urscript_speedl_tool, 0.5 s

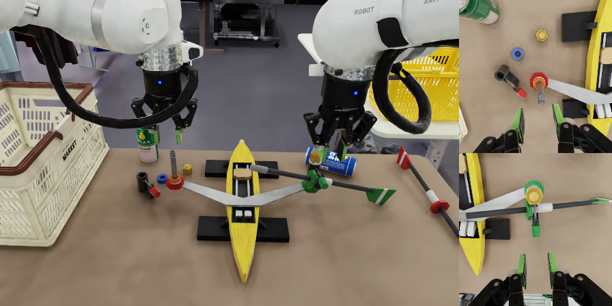R 211 390 579, 0 100 -1, 100 0 8, 33. L -132 411 668, -1 100 1, 100 1 3, 41. Camera 585, 1 56 83, 100 -2 0

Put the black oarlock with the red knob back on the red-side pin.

speedl(in_tool([0.000, 0.000, 0.000, 0.00, 0.00, 0.00]), a=5) # right
rq_move(161) # right
speedl(in_tool([0.033, -0.089, 0.009, 0.02, 0.01, -0.42]), a=5) # left
rq_move(135) # left
